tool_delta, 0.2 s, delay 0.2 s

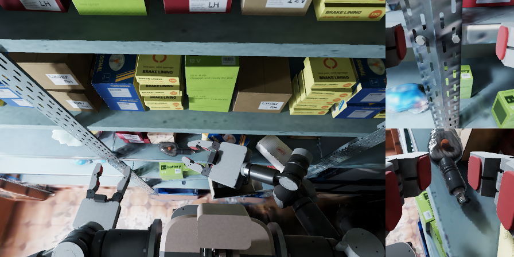R -31 972 305, -73 56 40, 39 -14 91, 46. L -345 1032 257, 9 30 95, 99 5 -11, 106. Camera 1397, -1 92 39, 100 1 0

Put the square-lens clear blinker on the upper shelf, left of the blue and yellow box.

R484481466507498522499 L500500500
